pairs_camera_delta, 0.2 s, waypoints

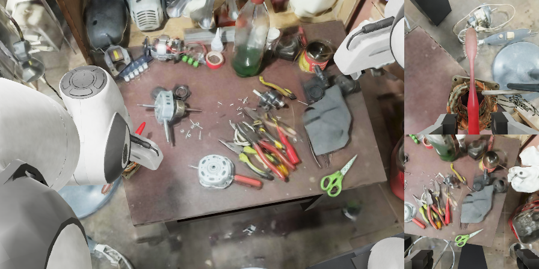R 303 -119 620, 1 42 91, 94 -32 14, 78. L -175 38 801, 0 42 91, -90 -40 18, 30. Camera 819, 0 -42 -91

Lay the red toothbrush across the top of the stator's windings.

L: position x=+0 y=-19 z=-43 grip=+41
